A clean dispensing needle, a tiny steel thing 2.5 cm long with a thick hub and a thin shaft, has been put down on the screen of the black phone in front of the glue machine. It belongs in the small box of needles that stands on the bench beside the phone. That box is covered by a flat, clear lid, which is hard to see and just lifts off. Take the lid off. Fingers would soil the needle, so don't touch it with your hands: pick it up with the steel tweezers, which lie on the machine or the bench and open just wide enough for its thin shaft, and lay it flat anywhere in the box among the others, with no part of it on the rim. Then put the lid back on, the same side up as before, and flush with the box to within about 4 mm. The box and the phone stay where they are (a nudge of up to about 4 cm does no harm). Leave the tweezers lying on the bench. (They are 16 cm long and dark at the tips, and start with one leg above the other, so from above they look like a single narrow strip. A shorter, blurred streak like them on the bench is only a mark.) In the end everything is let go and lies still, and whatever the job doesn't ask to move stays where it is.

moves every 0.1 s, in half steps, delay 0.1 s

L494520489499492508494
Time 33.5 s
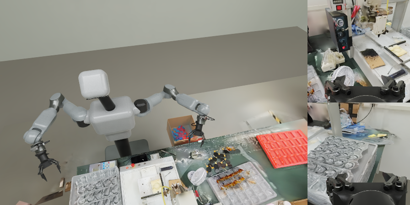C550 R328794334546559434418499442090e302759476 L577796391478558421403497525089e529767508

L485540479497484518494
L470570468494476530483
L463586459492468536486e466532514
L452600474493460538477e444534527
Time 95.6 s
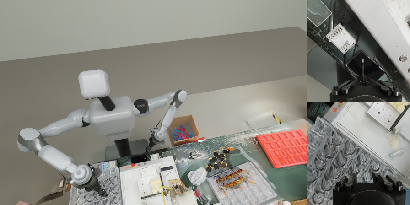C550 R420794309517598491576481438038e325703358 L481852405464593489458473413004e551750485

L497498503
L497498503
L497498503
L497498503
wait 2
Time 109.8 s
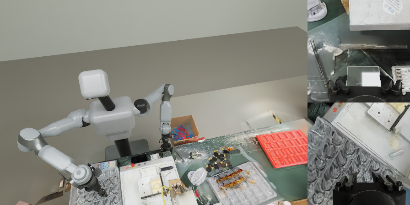C550 R420794309517598491576481438038e325703358 L530882410511586451402500478081e524761514

hold
hold
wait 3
L502482501
L502462501
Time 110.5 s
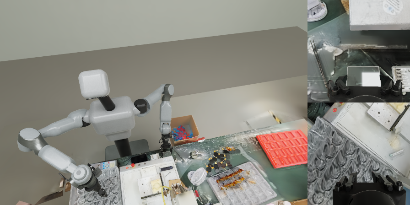C550 R420794309517598491576481438038e325703358 L530882410511587451403500478081e524760514

L490448494
L478448491
L447462487498500499500e501484503
L419474482497500497500e507502494
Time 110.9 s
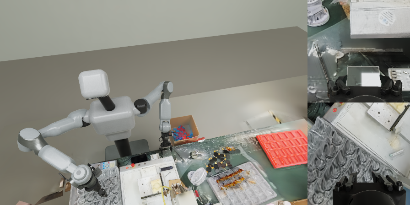C550 R420794309517598491576481438038e325703358 L528874410513587452403501477081e523756516

L387488475
L381496468
L402504470498502506500
L422506474499502508500e518542473
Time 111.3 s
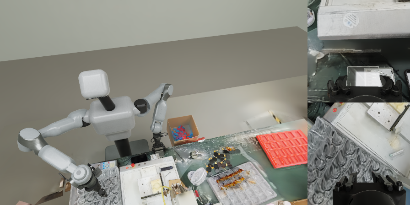C550 R420794309517598491576481438038e325703358 L510873407514586451403503477081e524761514

L457516482e525528471
L477522488
L495526496
L500522496
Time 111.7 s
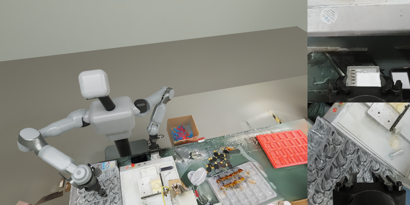C550 R420794309517598491576481438038e325703358 L502877405511587451402500478081e526768510

L500512496e511506489
L499502497e513500490
L500498496
L497498497
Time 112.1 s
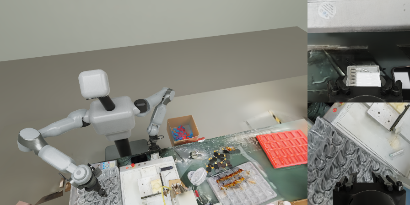C550 R420794309517598491576481438038e325703358 L502879405511587451402500478081e527769509

L497496497
L500496496
L500496496
L500496496
L497498497
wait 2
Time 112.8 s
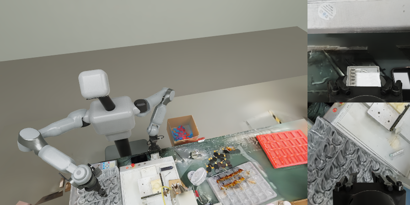C550 R420794309517598491576481438038e325703358 L502879404511586451402500478081e527769509

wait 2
L500502500
L500506500
L502506501500500500508
L501506503
L501504503501500498514e513496490
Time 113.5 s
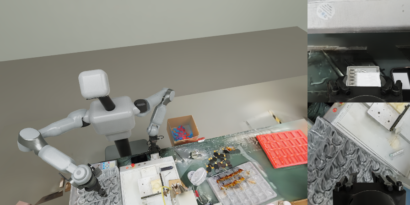C550 R420794309517598491576481438038e325703358 L501880404511586451402500478081e527769508

L501504503e516496487
hold
hold
L504482502
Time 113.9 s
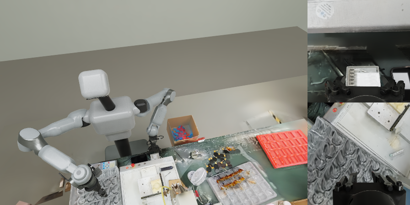C550 R420794309517598491576481438038e325703358 L501880404511586451402500478089e529768507

L504460502
L520450504
L539454512
L570460520
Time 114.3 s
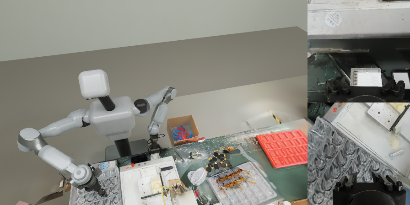C550 R420794309517598491576481438038e325703358 L505873405511587451402500478089e530761508

L588462528
L594464530
L589468530
L566476523
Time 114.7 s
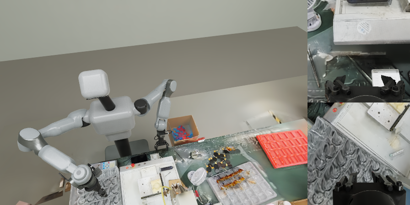C550 R420794309517598491576481438038e325703358 L520865410510586451402500479089e528745513

L549484518
L522494509e482496512
L507500503e490506509
hold
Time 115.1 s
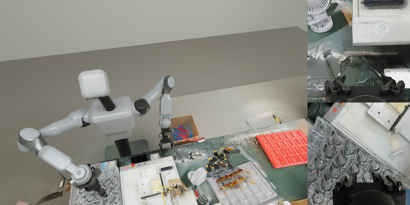C550 R420794309517598491576481438038e325703358 L529862413512586451402501478089e524740516

hold
hold
hold
hold
hold
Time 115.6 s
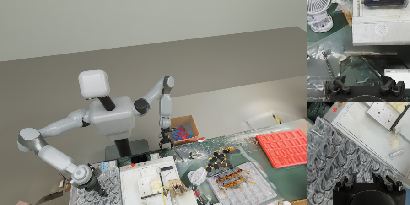C550 R420794309517598491576481438038e325703358 L528863413512586451402501478089e524740516

hold
hold
hold
hold
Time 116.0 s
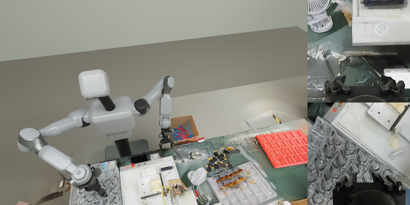C550 R420794309517598491576481438038e325703358 L528863413512587451402501478089e524741516

hold
hold
hold
hold
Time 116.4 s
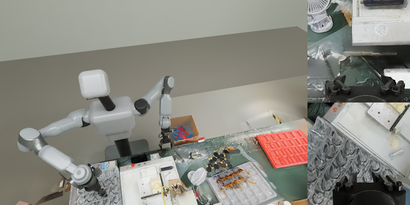C550 R420794309517598491576481438038e325703358 L528863413512586451402501478089e524741516

hold
hold
hold
hold
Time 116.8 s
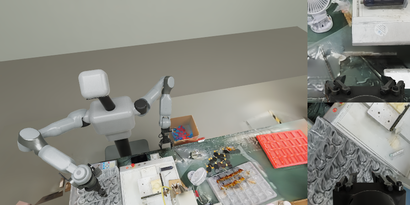C550 R420794309517598491576481438038e325703358 L528863413512586451402501478089e524741516

done
